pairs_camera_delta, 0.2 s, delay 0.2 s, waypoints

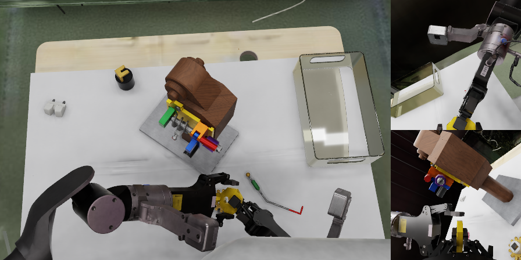R 79 134 788, -71 -63 32, 44 -3 90, 9. L 60 129 787, 82 6 57, -13 99 8, 56. Camera 964, 0 -32 -95

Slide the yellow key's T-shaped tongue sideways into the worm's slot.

R: position x=+0 y=-1 z=-1 rotation rx=-0.1 ry=-0.3 rz=+0.2 grip=-9 | L: position x=-8 y=+0 z=-4 grip=+1
